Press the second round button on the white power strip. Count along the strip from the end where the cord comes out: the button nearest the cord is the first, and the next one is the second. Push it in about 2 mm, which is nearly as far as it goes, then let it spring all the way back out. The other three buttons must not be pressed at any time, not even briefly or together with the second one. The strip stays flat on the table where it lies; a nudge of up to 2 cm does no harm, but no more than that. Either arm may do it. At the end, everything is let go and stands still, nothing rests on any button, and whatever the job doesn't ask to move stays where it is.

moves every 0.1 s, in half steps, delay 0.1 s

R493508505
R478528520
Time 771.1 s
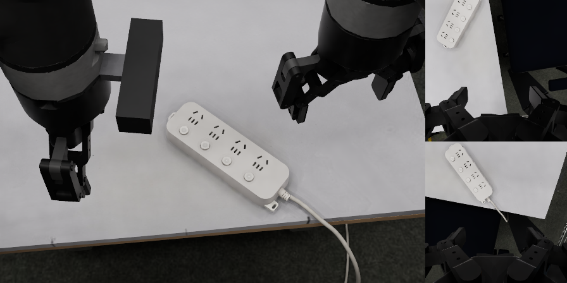C563 R534632327503600499596498529085 L469632314496600500494500400085

R455562538
R430604556
R408646567501500502500
R394682569
R387710561
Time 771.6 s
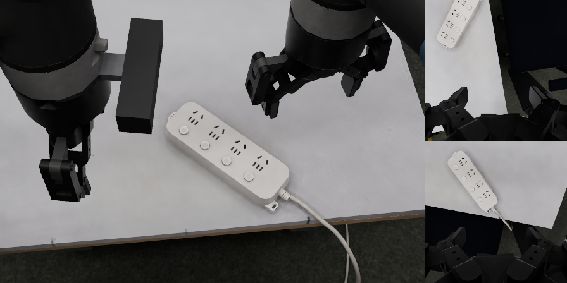C563 R526642333502600500596498529085 L469632314496600500494500400085

R391726544499500503500
R401728527
R418714510
R438686495499500503500
R457642489
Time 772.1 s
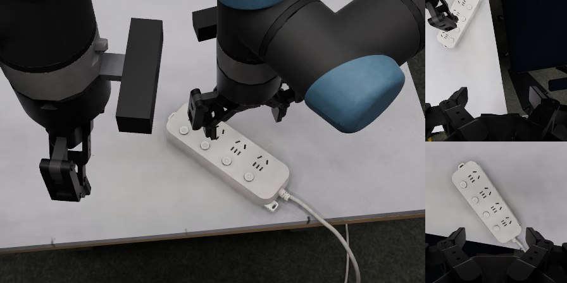C563 R509677341500600500596500529085 L469632314496600500494500400085

R475596486
R487558488
R496532491
R499518492
R501512493
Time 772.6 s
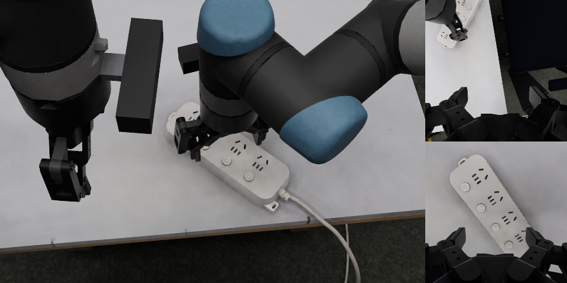C563 R506687340499600500596500529085 L469632314496600500494500400085

R501508493
R502506495
R502504495
hold
hold
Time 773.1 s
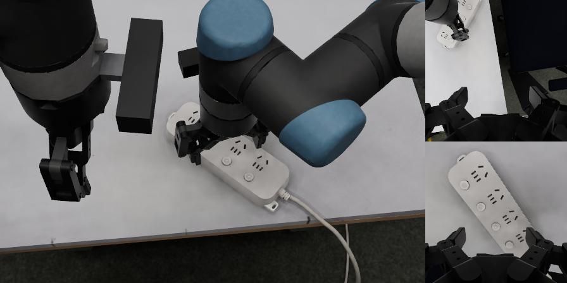C563 R506689340500600500596500529085 L469632314496600500494500400085

hold
hold
hold
R499502503502500499460
R499504503502500499460
R499506503502500499460
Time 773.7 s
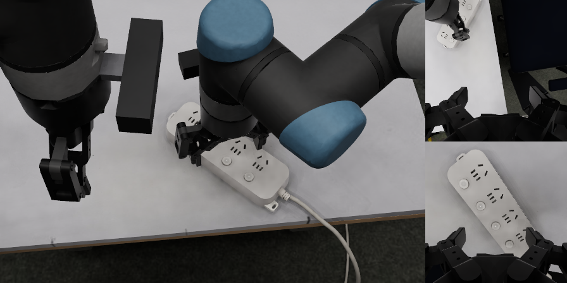C563 R506689339500600500596500529085 L469632314496600500494500400085

R501508502
R500510500500500500460
R500510500500500500460
R500510500500500500460
R500508500500500500460
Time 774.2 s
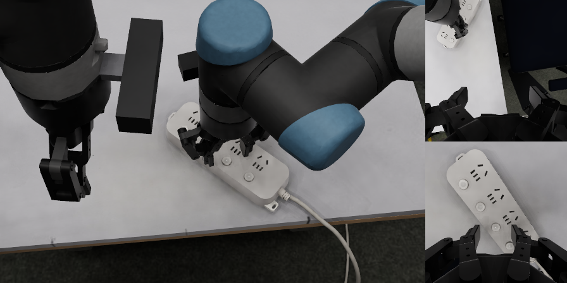C563 R506690339500600500596500529041 L469632314496600500494500400085

R500508500500500500463
R500508500500500500476
R500508500500500500490
R501508502500500500495
R501508502
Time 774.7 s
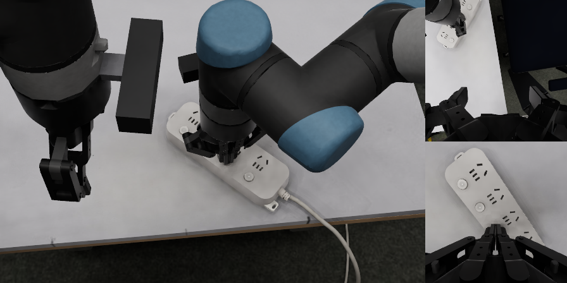C563 R506691339500600500596500529002 L469632314496600500494500400085

R501508502
R500508500
R500508500
R500506500
R501506502
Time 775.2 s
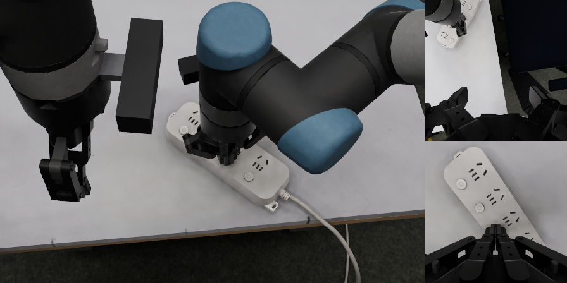C563 R506692339500600500596500529002 L469632314496600500494500400085

R499504503
R499504503
hold
R501504502
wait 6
R500502500
hold
hold
hold
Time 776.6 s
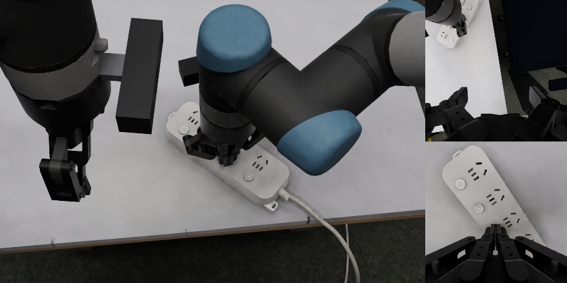C563 R506693340500600500596500529002 L469632314496600500494500400085

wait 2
R500488500
R500476500
R500472500
R500462500500500500540
R498456501500500500540
R498450501500500500540
R499446503500500500540
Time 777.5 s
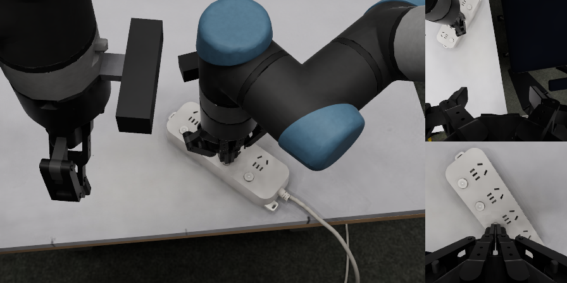C563 R506689339500600500596500529012 L469632314496600500494500400085

R499444503501500502540
R499444503501500502540
R498444501501500502540
R498450501501500502540
R496460501500500500536
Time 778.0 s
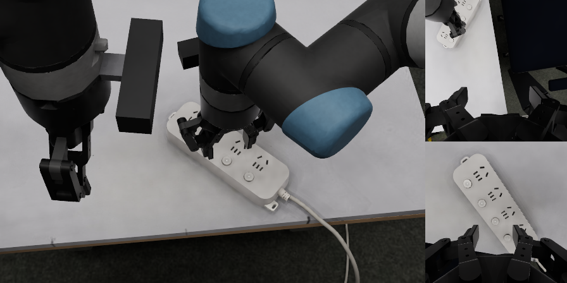C563 R506682339500600499596500529062 L469632314496600500494500400085

R496472501500500500523
R496482501502500499509
R498488501
R498490501
R498492501
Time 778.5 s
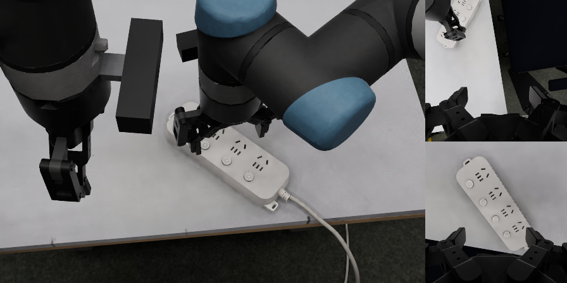C563 R506679339501600499596500529085 L469632314496600500494500400085

R498492501
R498494501
hold
hold
hold
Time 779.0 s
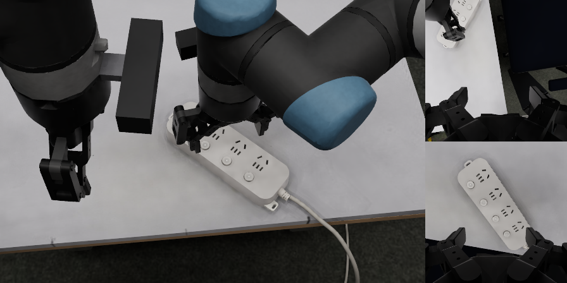C563 R506678340500600500596499529085 L469632314496600500494500400085

hold
hold
hold
hold
hold
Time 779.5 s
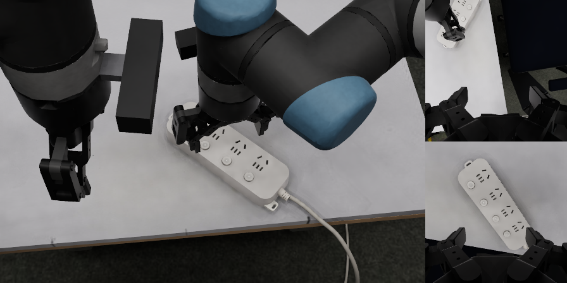C563 R506678340500600500596499529085 L469632314496600500494500400085

hold
hold
hold
hold
hold
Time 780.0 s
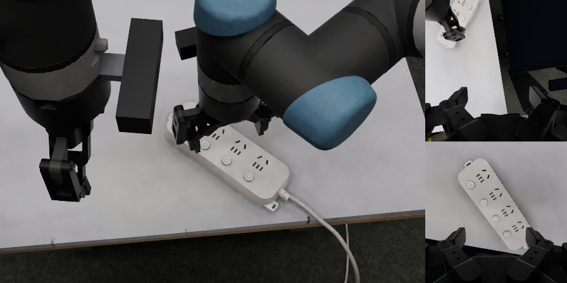C563 R506678340500600500596499529085 L469632314496600500494500400085

hold
hold
hold
hold
hold
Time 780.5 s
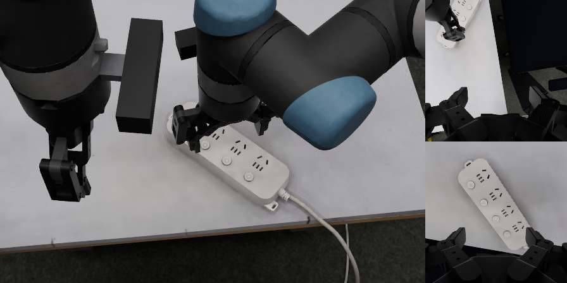C563 R506678340500600500596499529085 L469632314496600500494500400085

done
